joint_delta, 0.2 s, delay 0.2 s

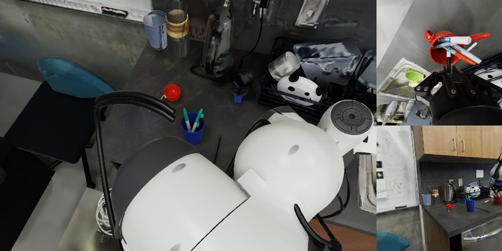R joints -43 -6 12 -148 3 164 8, 456 -277 104, 32 -19 -93, 66 75 7, 26. Camera 14 -17 836, 47 17 -86, 31 -95 -2

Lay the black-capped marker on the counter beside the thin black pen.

R503502496501500501499474
